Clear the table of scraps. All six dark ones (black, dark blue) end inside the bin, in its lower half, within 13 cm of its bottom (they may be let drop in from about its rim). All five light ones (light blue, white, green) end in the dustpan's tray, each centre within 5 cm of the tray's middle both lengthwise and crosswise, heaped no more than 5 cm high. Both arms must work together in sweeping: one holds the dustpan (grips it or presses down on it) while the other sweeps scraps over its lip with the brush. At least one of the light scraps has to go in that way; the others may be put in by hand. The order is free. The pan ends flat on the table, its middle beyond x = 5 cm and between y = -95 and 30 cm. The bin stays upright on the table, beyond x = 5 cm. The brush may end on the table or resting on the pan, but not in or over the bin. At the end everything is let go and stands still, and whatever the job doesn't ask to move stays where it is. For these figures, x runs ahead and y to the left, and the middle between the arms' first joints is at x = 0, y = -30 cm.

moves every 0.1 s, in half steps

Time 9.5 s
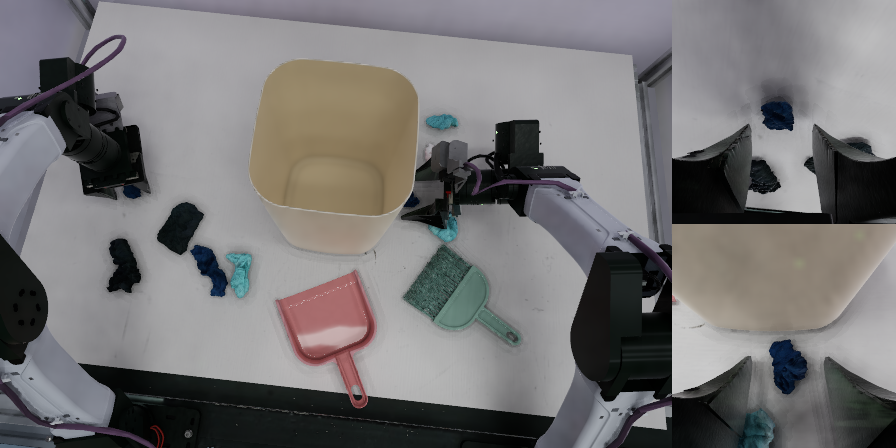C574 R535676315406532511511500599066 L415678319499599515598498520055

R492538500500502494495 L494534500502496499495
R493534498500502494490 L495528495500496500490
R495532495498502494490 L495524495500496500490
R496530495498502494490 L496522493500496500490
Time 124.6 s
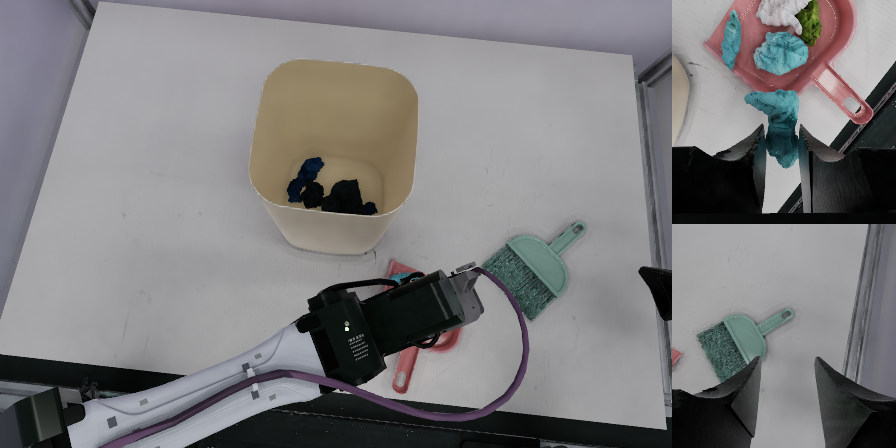C574 R617638277490550586599500511048 L526658258543590513532499405030

L579514493501552496500
L567506494500542494500
L568514491500546494500
L563520487501548496500
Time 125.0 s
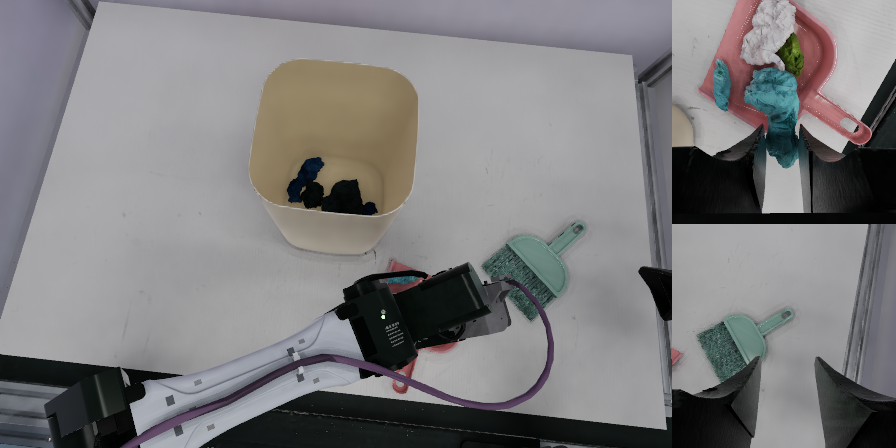C574 R617638277490550586599500511048 L535661259545589506514499401030

L572524490502550493500
L569532487500548494500
L550540484498542494500
L542538486498536492500
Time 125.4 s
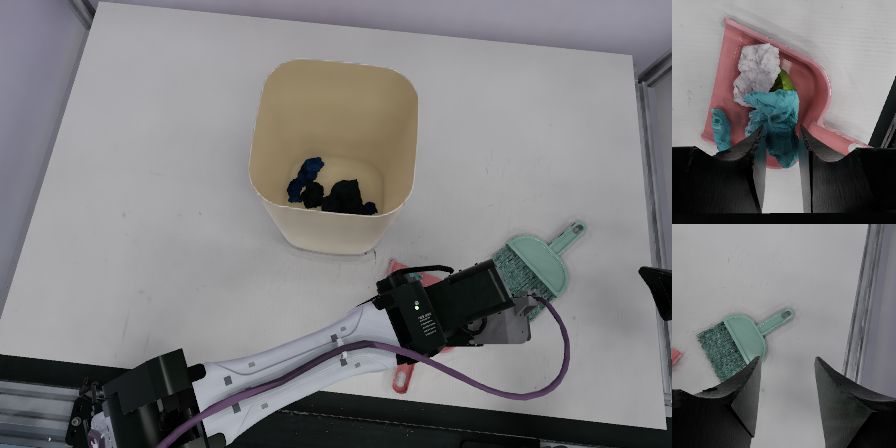C574 R617638277490550586599500511048 L543668259545589497496499400030

L532526489500526492500
L531516491499518490500
L527502493501514487514
L525494493499510488514
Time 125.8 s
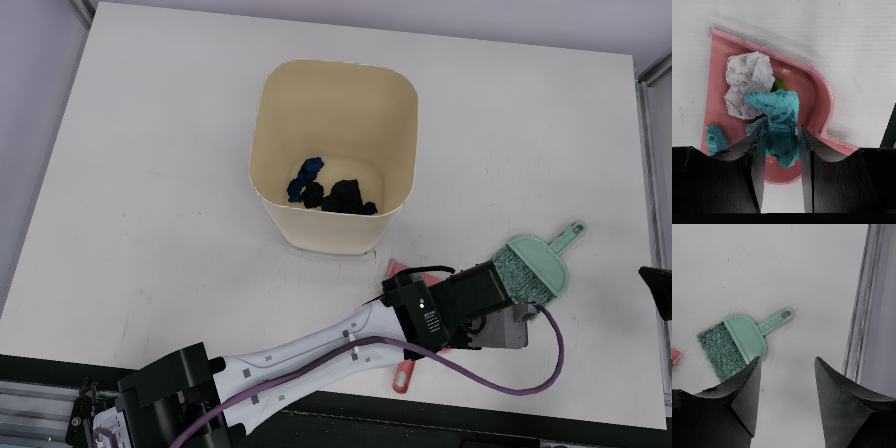C574 R617638277490550586599500511048 L544671258545589495490499400037

L521494492499510490512
L516494489498508492500
L516484491498508492500
L516472489498508492500
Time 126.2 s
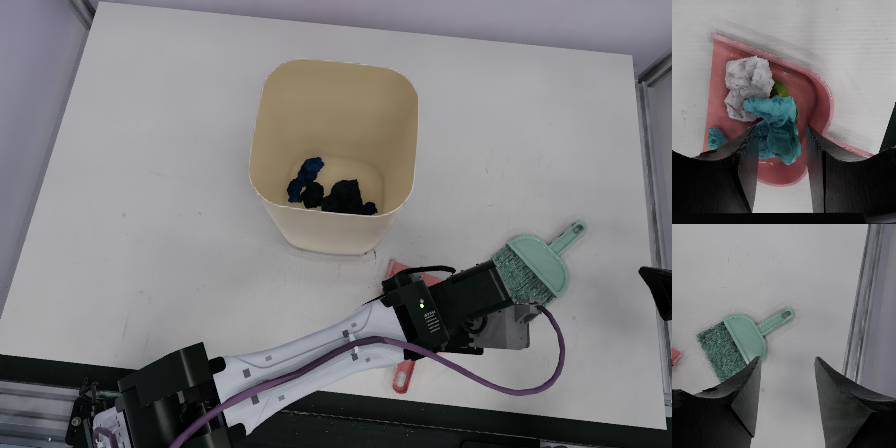C574 R617638277490550586599500511048 L545671258546589494489499401043

L507450490498508492506
L497428488498506494506
L472414481497506497505
L449398475
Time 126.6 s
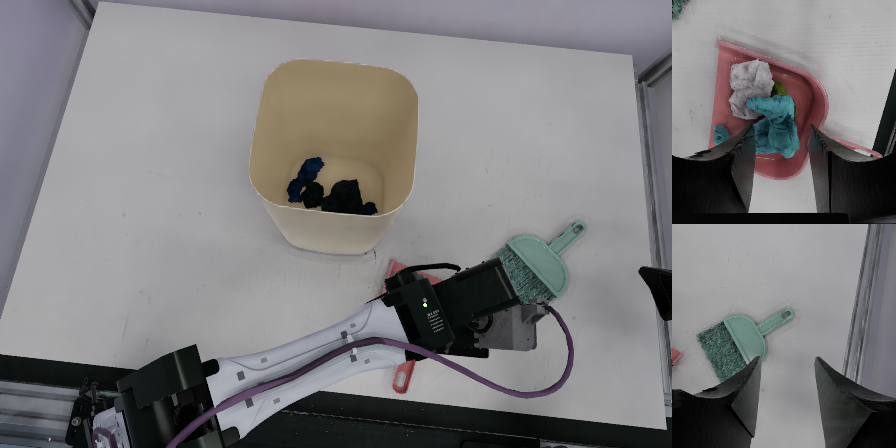C574 R617638277490550586599500511048 L545667258546588494488499401049

L438384472499504496500
L434380471498504494500
L439412473
L446448476
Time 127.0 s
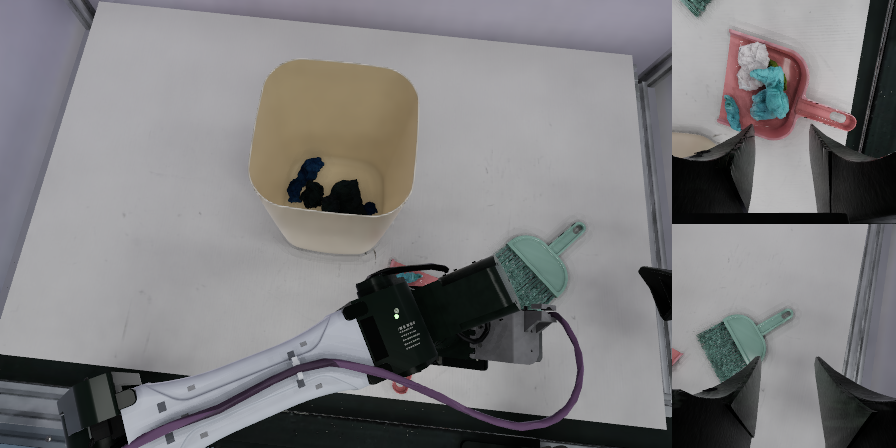C574 R617638277490550586599500511048 L539650255551586495488501401049

L457482481495504505500
L467498486496504507500
L474496489497504505500
L481490491
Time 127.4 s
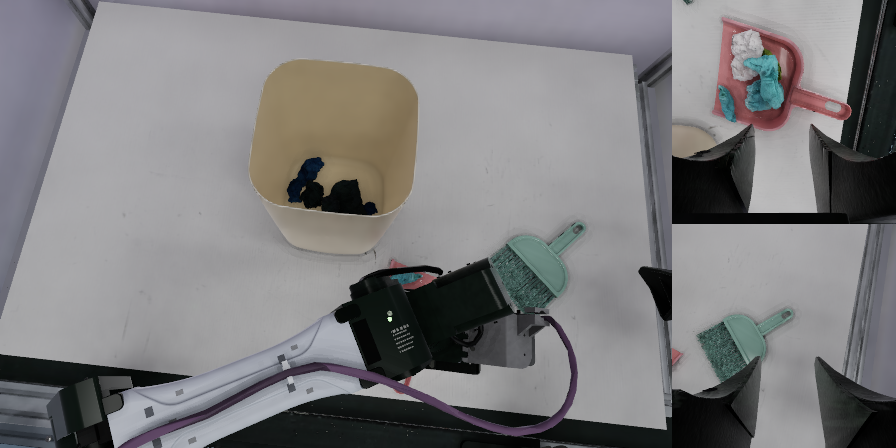C574 R617638277490550586599500511048 L537650254549587494487500401049

L483488490
L483488492
L485486492
L490486494
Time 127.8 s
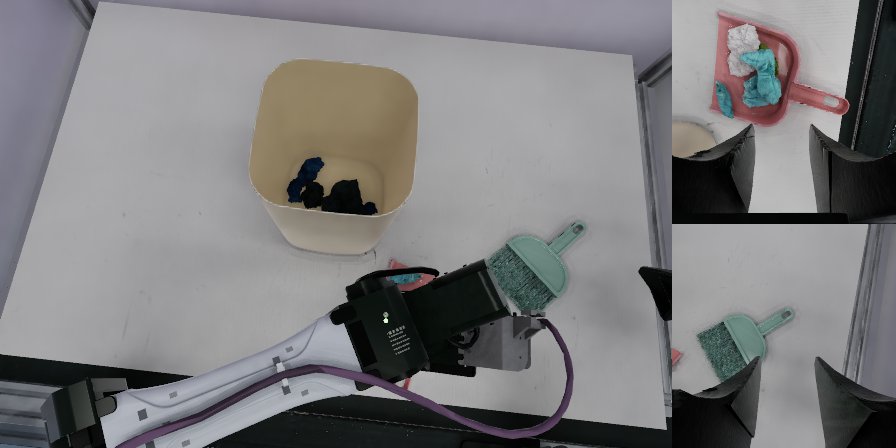C574 R617638277490550586599500511048 L535649254548588493486500401049

L497490497
hold
L499504498
L500506500
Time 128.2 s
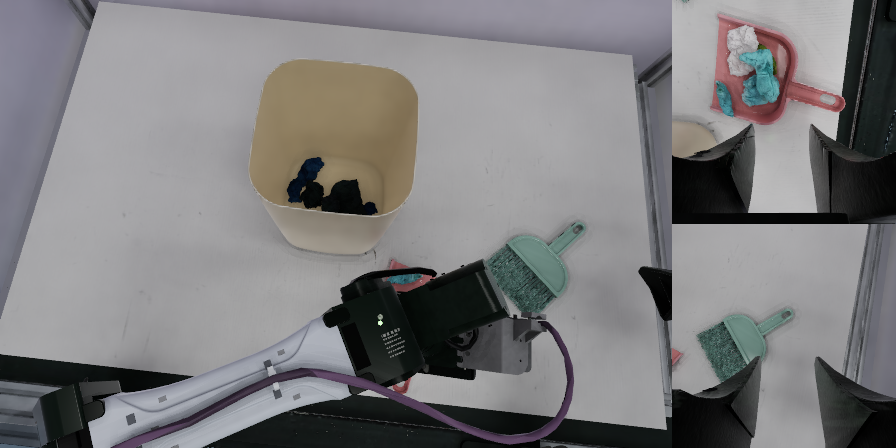C574 R617638277490550586599500511048 L535648253549587492486500401049

L500506500
hold
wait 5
L499510519501496502495
L498516536501496504495
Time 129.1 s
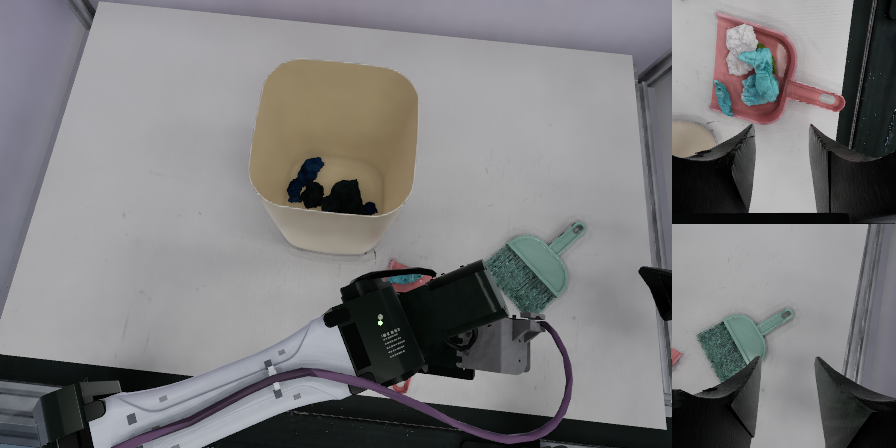C574 R617638277490550586599500511048 L535648253548587492486499401047

L498530561505492509490
L496542584508488514490
L500558596512484520492
L498566598515482523500
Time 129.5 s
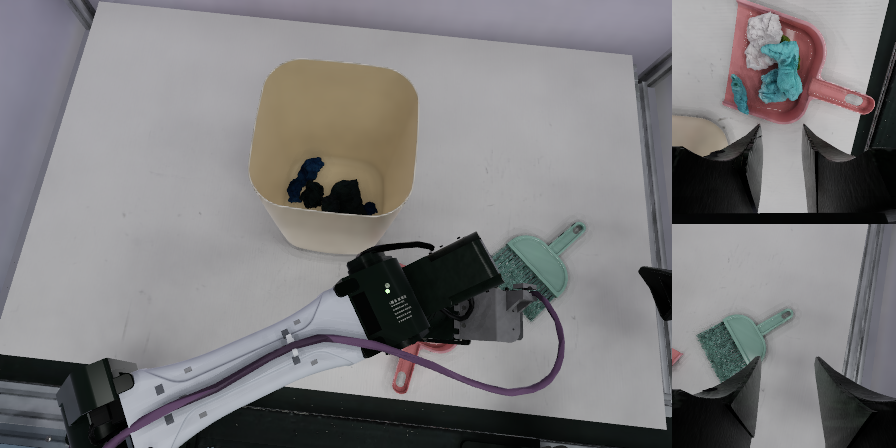C574 R617638277490550586599500511048 L534653262544590496490500400036

L498550575514486519500
L498552567516486519500
L499556565518484520500
L505562561520482521500
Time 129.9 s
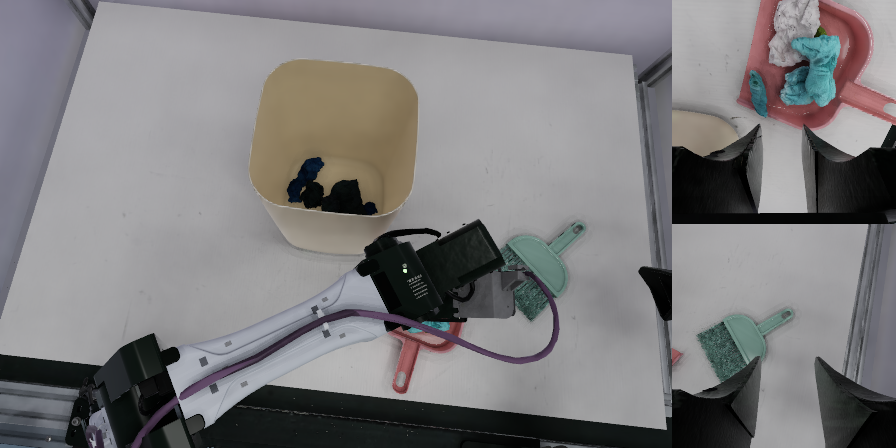C574 R617638277490550586599500511048 L535661269536593503495505400036

L505568557519480522500
L502556545516482519500
L505544534511484511500
L510530528510488506500
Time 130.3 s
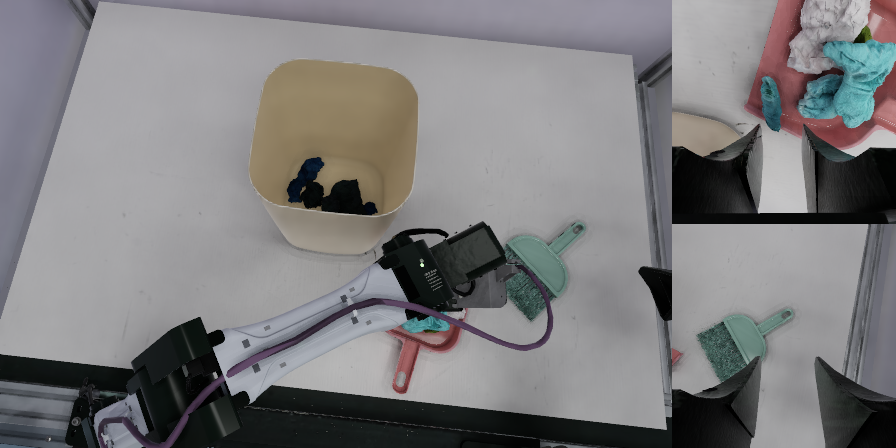C574 R617638277490550586599500511048 L534670274527596509499510400036

L513524523509490502500
L515526523508492500500
L517528522508492498500
L516528519506492498500
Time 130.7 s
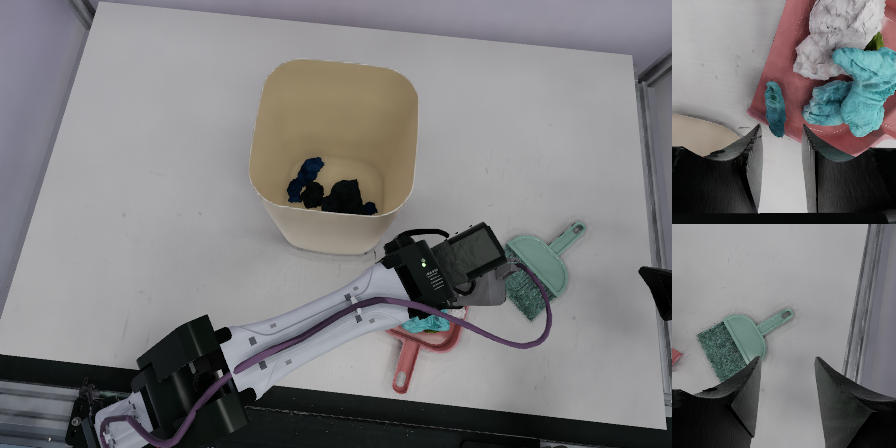C574 R617638277490550586599500511048 L535672275527596511500511401036

L513530517504492501500
L508534514505494503500
L506532513503494503495
L506524513505494503495
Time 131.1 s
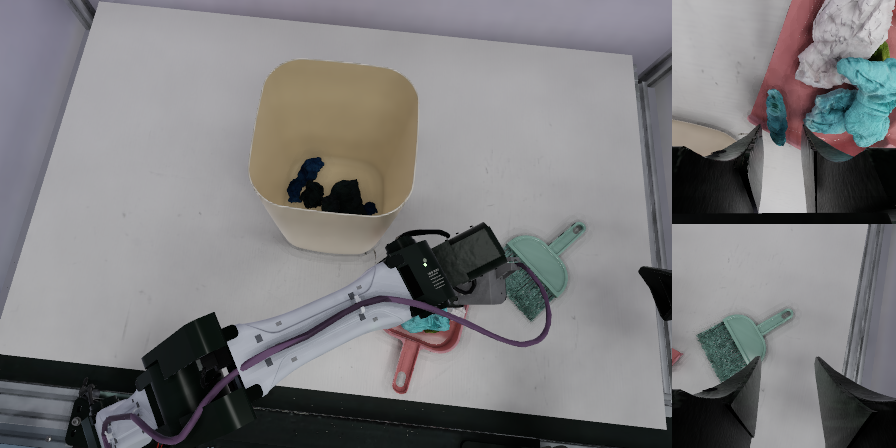C574 R617638277490550586599500511048 L536674275527596511500512401033

L503520512504494501490
L503520512504494501490
L503520512503494503490
L503518510503494503490
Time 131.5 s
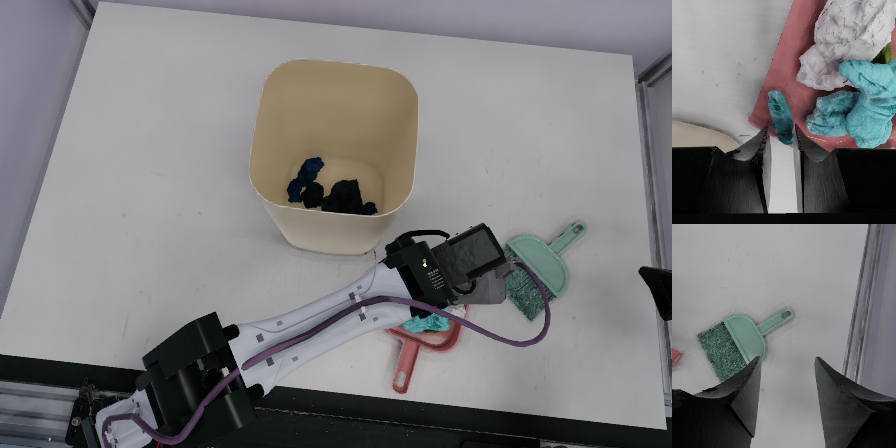C574 R617638277490550586599500511048 L536674276527595512501512401020

L503516510502494501490
L504510507502496501490
L504510507502496501490
L504510505502498501495
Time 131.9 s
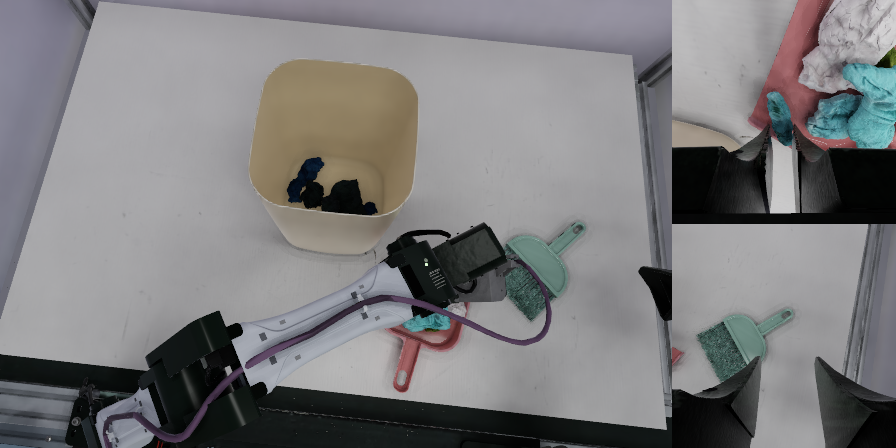C574 R617638277490550586599500511048 L536675277527595514503513401019

L501510502501500502495
L498510499499500502495
L498510499499500502505
L498510499
L497510497
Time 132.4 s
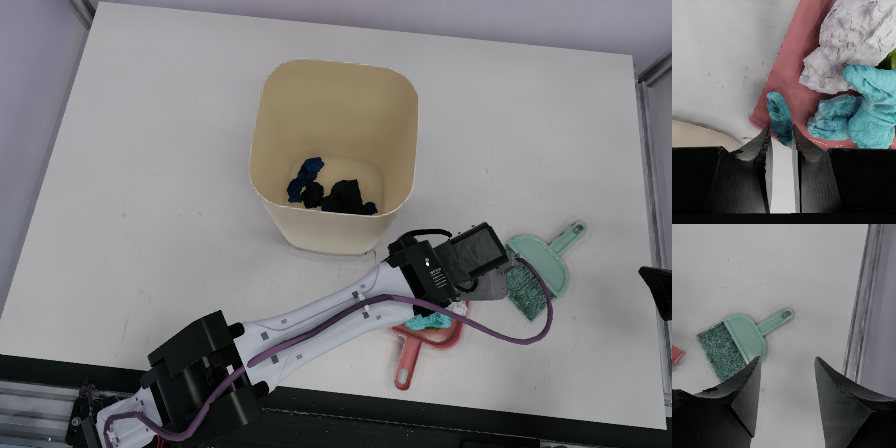C574 R617638277490550586599500511048 L537675277527595514503514401019

L497510497
L497510497
L497510497
L497510497
L497504497
L497500497
L495500497
L495500497
L493500496
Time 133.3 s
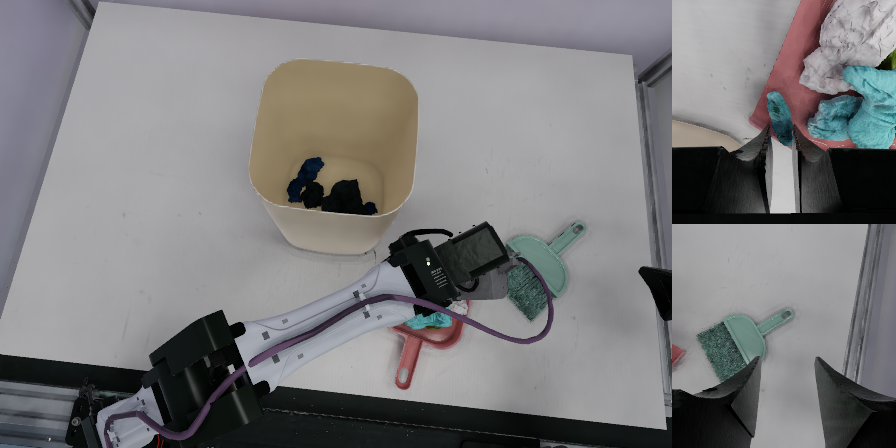C574 R617638277490550586599500511048 L537675277527595515504514401019

L495500495
L495500495
L493500496
L493500496
L493500496
L492500494
L492500494
L494500493
L493500496
L493500496
L498500492499508502500
L503500489499516502500
L506502486499522502500
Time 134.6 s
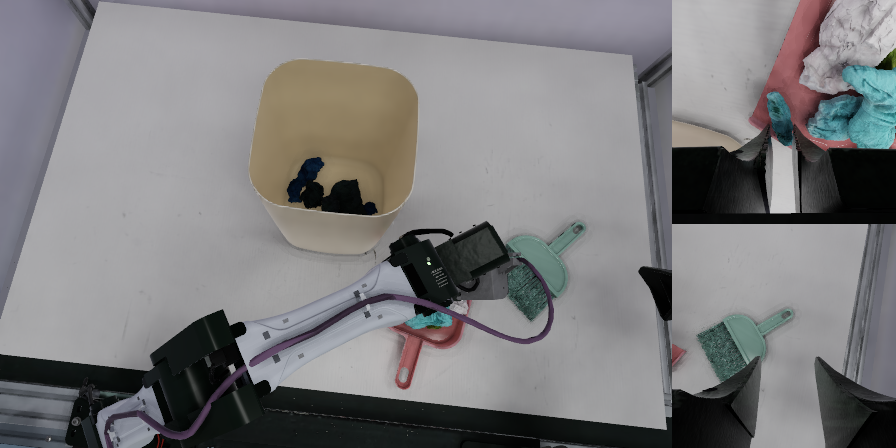C574 R617638277490550586599500511048 L537675278527595515502515401019

L510502485499526502500
L510506485498522501500
L512508484498518501500
L510508485498514499514
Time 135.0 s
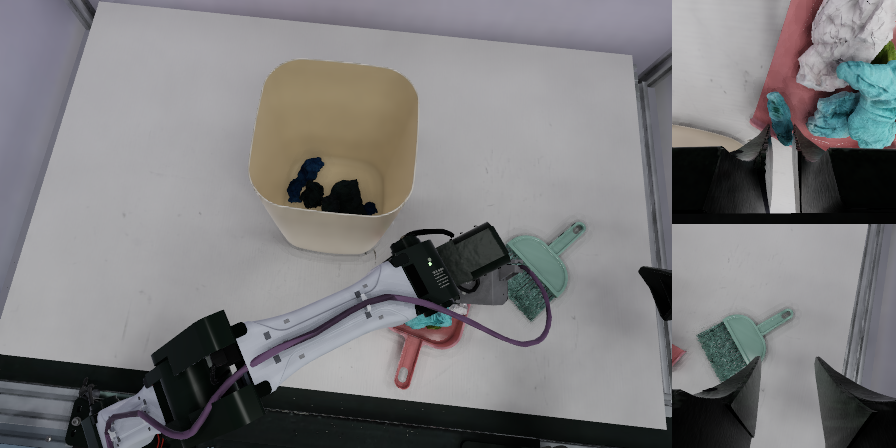C574 R617638277490550586599500511048 L537675277527595514496515401020

L511508487496510499508
L511508487496510499506
L514496490499508496500
L519482495502508491500
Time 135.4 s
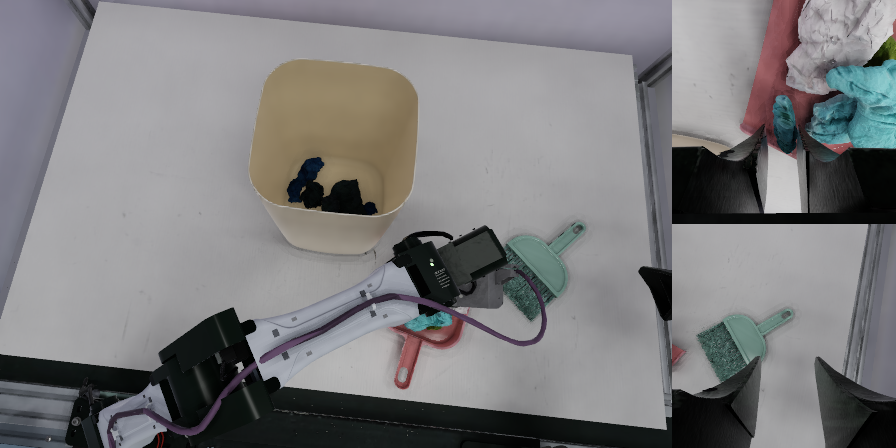C574 R617638277490550586599500511048 L536678276524597511494512401027

L518482497502508491500
L518482497502506491500
L518482497502506491500
L516482498502504491500
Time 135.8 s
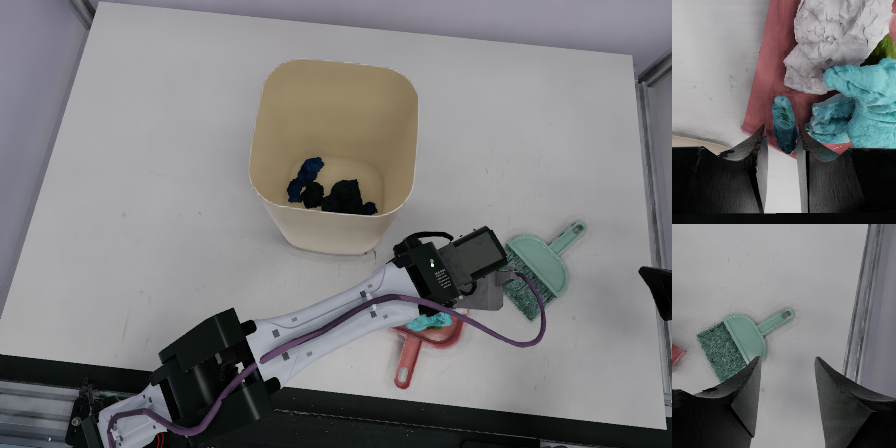C574 R617638277490550586599500511048 L536678276524597510491513401027

L515476496502502491500
L513472496502500491500
L510458497502500491500
L502444501502498493500
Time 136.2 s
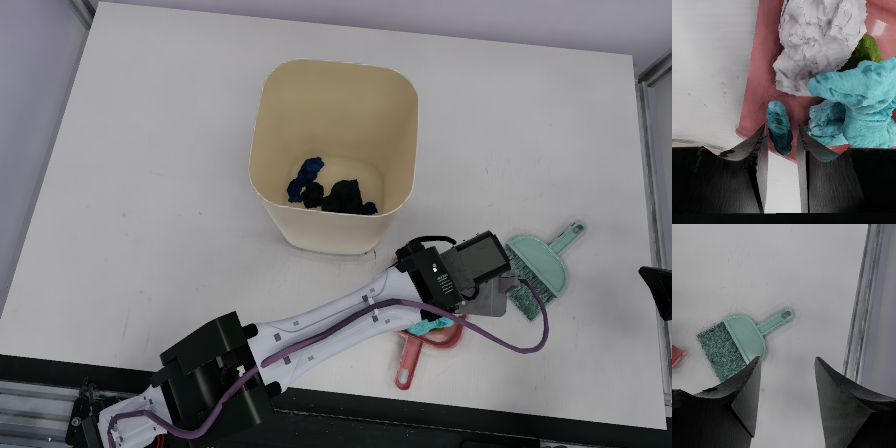C574 R617638277490550586599500511048 L537678274525596508489511401027

L496420501502498491500
L492398500501498487500
L488378487497498482523
L487368475494500477523
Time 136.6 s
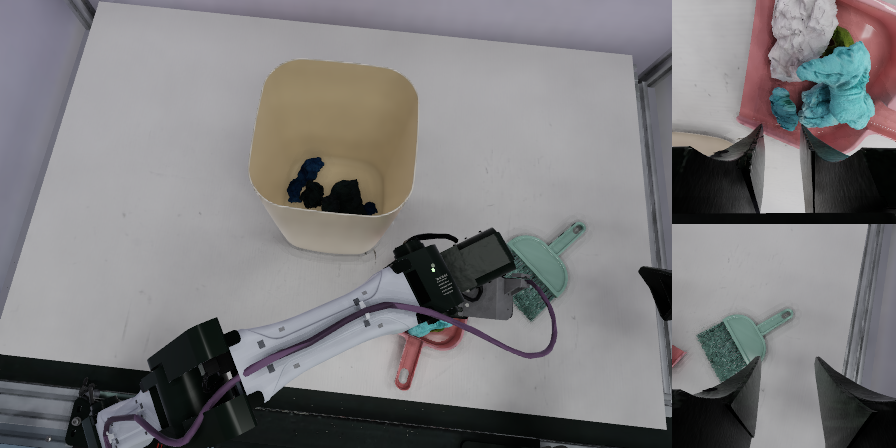C574 R617638277490550586599500511048 L537670271529595505488509401040

L488374456491500474517
L485388438487502475500
L481422433484500481500
L487450439486500487500
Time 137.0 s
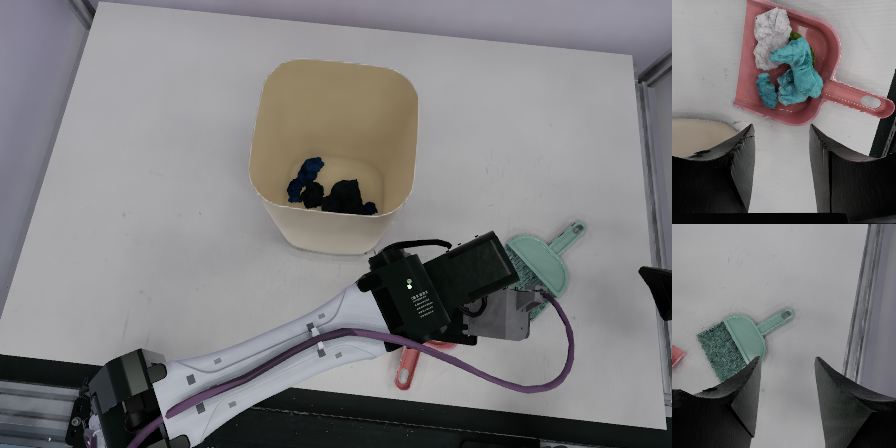C574 R617638277490550586599500511048 L537654263542591499485506401049

L491468453487496491500
L491478469490494493500
L493478481493492491500
L494474487495492491500
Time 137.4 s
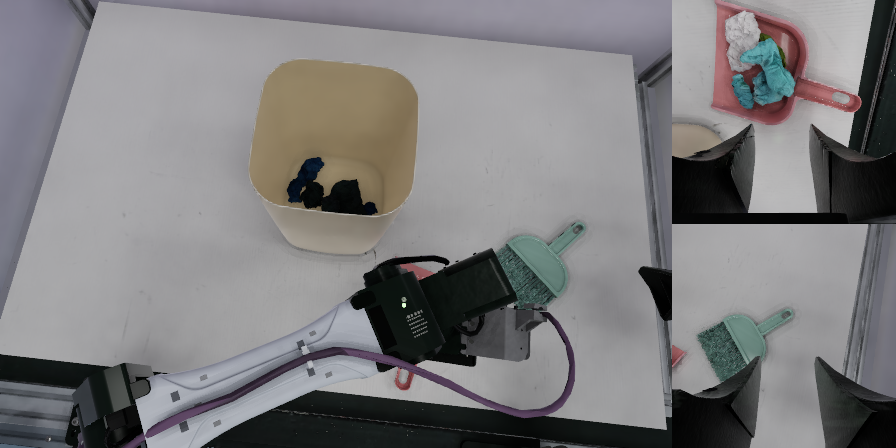C574 R617638277490550586599500511048 L536653257542590493484500401049

L499468490499494488500
L503468489499494488500
L501470489499494488500
L501472489499494488500
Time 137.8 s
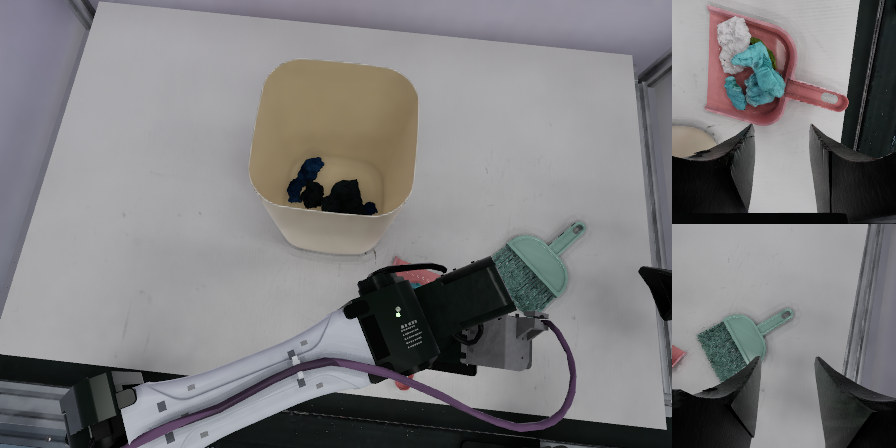C574 R617638277490550586599500511048 L536651254545589491483498401049

L501474496499492490500
L502476501500492492500
L504478505502492491500
L502480508502492493500
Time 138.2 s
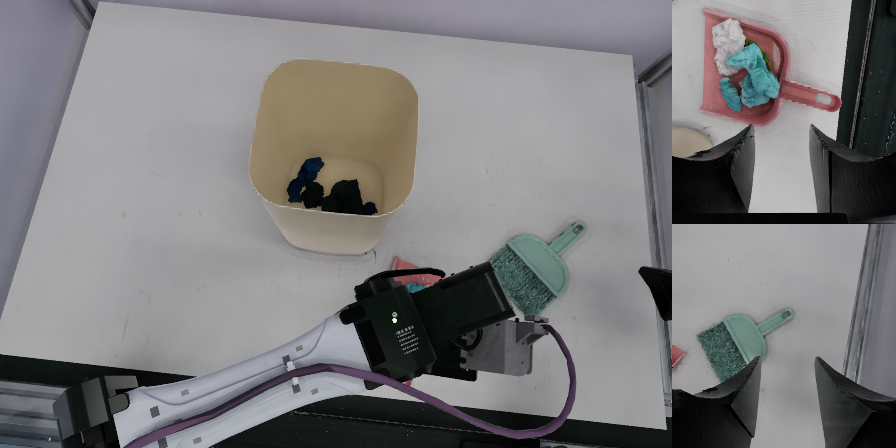C574 R617638277490550586599500511048 L536651252546588490483498401049

L503480510502492493500
L500480508502492493500
L500482508502494493500
L498486509503494495500
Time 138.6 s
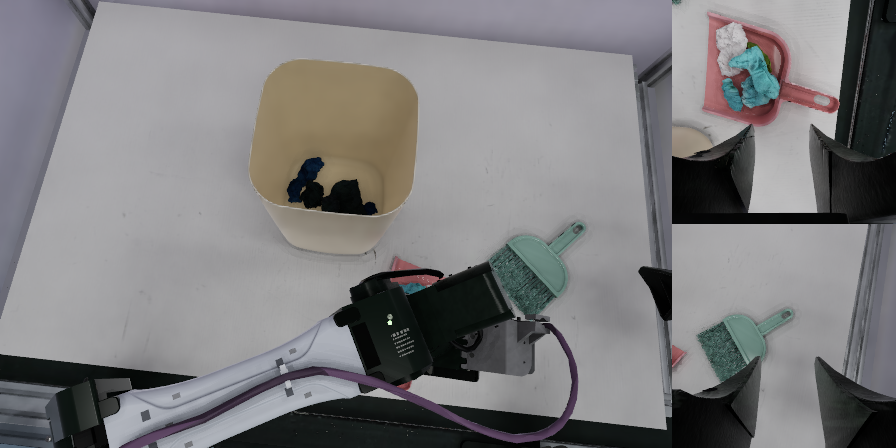C574 R617638277490550586599500511048 L536648252548587491485498401049

L501494510
L500502508
L498508507
L497508505
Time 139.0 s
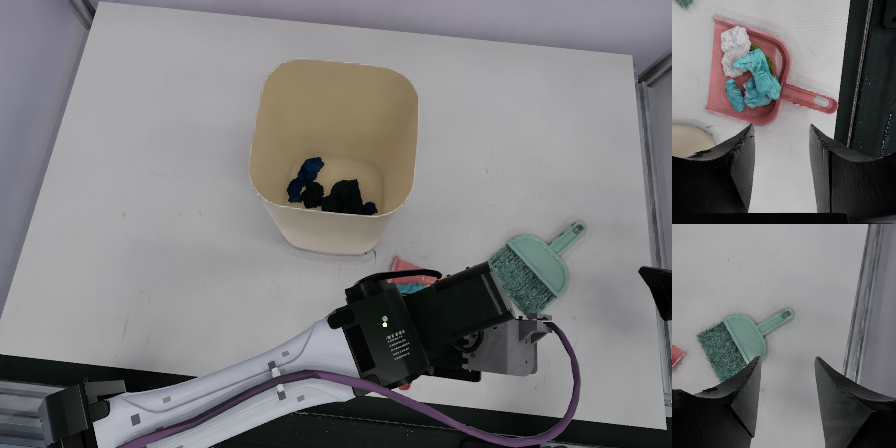C574 R617638277490550586599500511048 L536647252550586492486499401049

L499508504
L499508502
L499508502
L499508502
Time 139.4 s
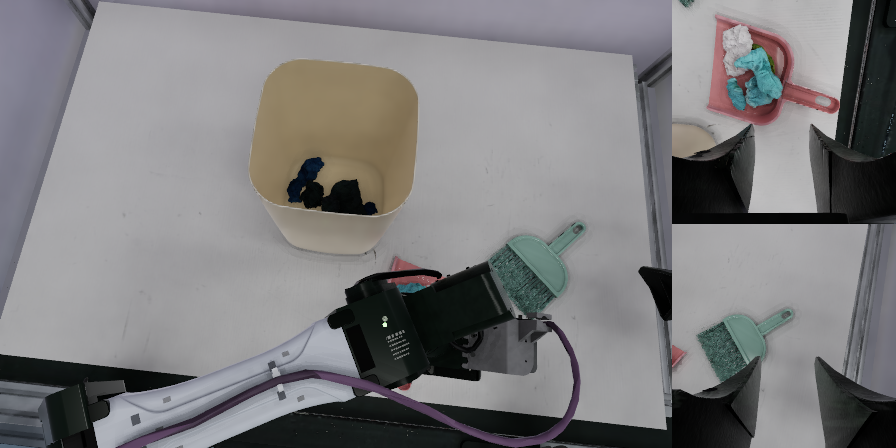C574 R617638277490550586599500511048 L536647253549587493486499401049

L500508500
L500508500
L500508500
L500508500
L500506500
L500506500
L500506500
L500506500
L500504500
hold
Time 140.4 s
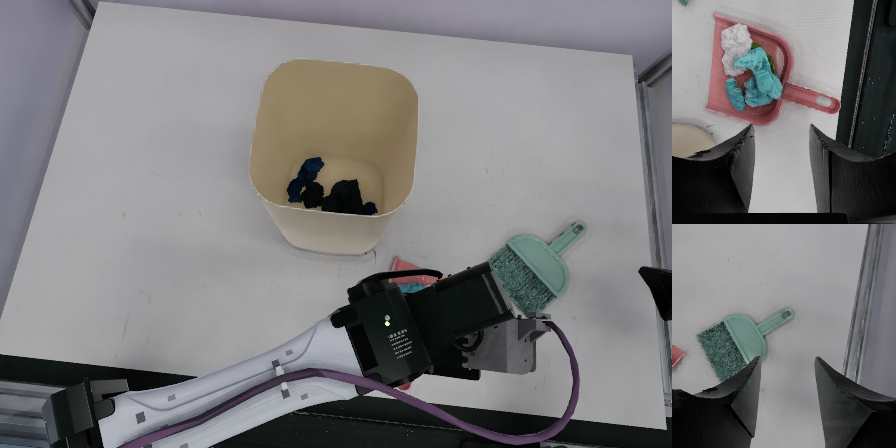C574 R617638277490550586599500511048 L536648253549587492486499401049

hold
hold
hold
hold
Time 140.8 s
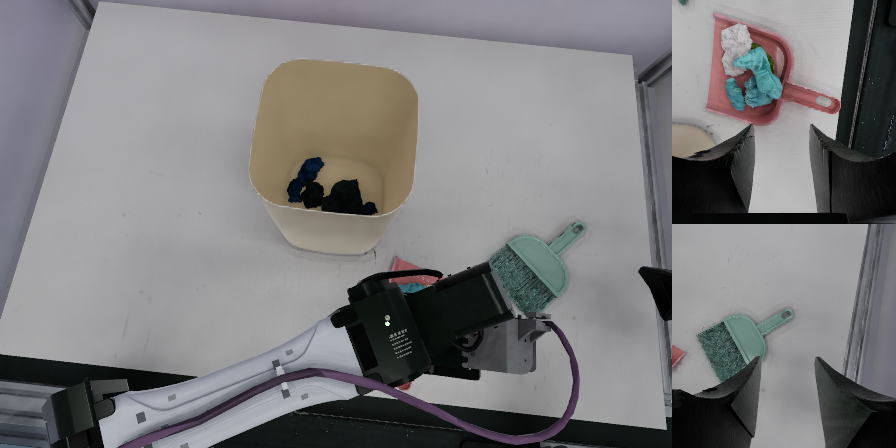C574 R617638277490550586599500511048 L536648253549587492486499401049

done
